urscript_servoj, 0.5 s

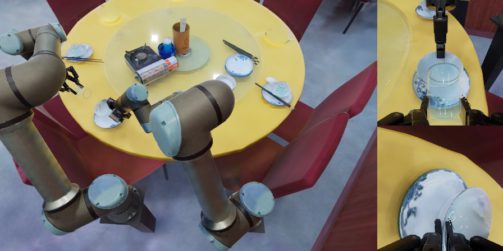R joints 129 -56 107 -175 -73 68, 417 364 78, 22 58 -78, 31 72 62, 6. L joints 119 -54 71 -69 -117 -29, 482 532 161, -26 -66 -71, -93 38 0, 40. Camera -181 -21 979, 52 2 -86, 5 -100 1
servoj([2.2560, -0.9853, 1.8600, -3.0511, -1.2666, 1.1825]) # right
rq_move(236) # right
servoj([2.0793, -0.9420, 1.2311, -1.2113, -2.0381, -0.5072]) # left
rq_move(140) # left

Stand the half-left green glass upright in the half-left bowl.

servoj([2.2793, -0.9465, 1.8558, -3.0750, -1.3140, 1.1783]) # right
rq_move(255) # right
rq_move(254) # left
